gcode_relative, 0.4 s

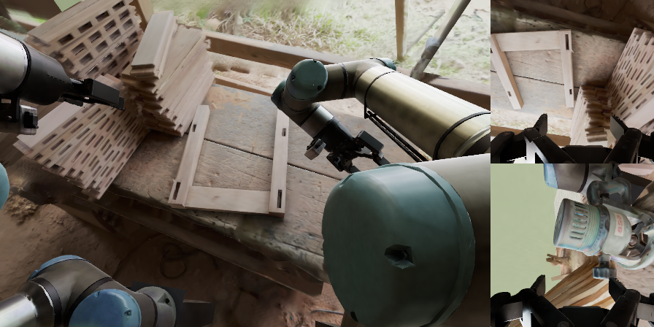R 398 -245 223, -52 -78 -34, 17 30 -94, 88. L 381 359 437, 49 -1 -87, 2 100 -1, 88. Camera 78 -7 763, 50 14 -86, 15 -99 -7

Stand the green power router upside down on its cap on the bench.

T1 G91 G1 X-20.9 Y-3.1 Z-74.4 A-15.3 B0.0 C12.5 S87.6
